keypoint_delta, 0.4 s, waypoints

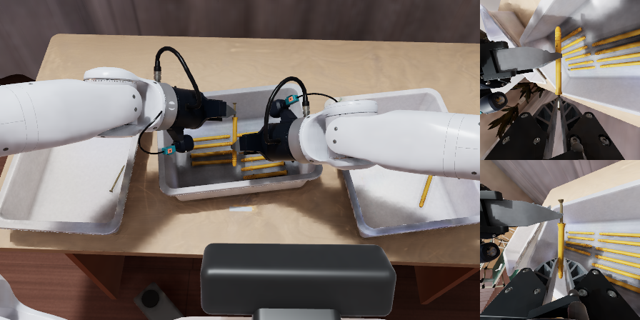R -7 709 453, -70 64 32, 71 58 40, 7. L -17 665 510, 71 58 39, -70 58 42, 3. Camera 835, 0 86 51, 100 0 0

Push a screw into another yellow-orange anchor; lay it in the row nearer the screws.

R500500500504503504495495498 L500504494490508506510492494
